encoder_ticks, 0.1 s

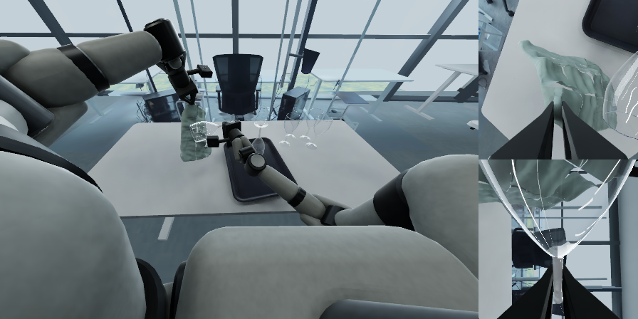R joints -10 12 -48 -114 -83 24 -19, 581 118 233, 88 47 -1, 1 1 100, 8. L joints -72 52 -47 -99 8 64 -60, 606 247 322, 42 -2 -91, -78 -52 -35, 8. Torso joints 593. Base. Camera 65 59 547, 69 -1 -72, -1 -100 0
1935,2182,1504,752,1098,2324,1828,8,1228,2634,1512,922,2140,2773,1365,8,593,0,0,2048

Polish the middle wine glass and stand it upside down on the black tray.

1931,2172,1505,764,1098,2322,1828,0,1228,2634,1512,922,2140,2773,1365,0,593,0,0,2048
